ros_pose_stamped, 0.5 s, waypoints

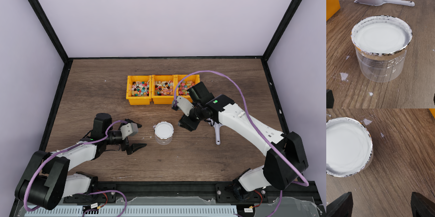R 266 -76 141, 24 42 -87, 87 -49 0, 52. L 221 104 84, 25 -88 -41, -96 -27 0, 87. Camera -169 5 945, 52 0 -85, 0 -100 -1
right_pose: {position: {x: 0.2664, y: -0.0756, z: 0.1406}, orientation: {x: -0.836, y: -0.488, z: -0.218, w: 0.125}}
right_gripper: {position: 0.0518}
left_pose: {position: {x: 0.2206, y: 0.1040, z: 0.0836}, orientation: {x: 0.669, y: -0.507, z: 0.433, w: 0.328}}
left_gripper: {position: 0.0870}

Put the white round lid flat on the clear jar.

right_pose: {position: {x: 0.2644, y: -0.0771, z: 0.1409}, orientation: {x: -0.837, y: -0.487, z: -0.215, w: 0.127}}
right_gripper: {position: 0.0523}
left_pose: {position: {x: 0.2209, y: 0.1035, z: 0.0820}, orientation: {x: 0.671, y: -0.506, z: 0.429, w: 0.331}}
left_gripper: {position: 0.0876}
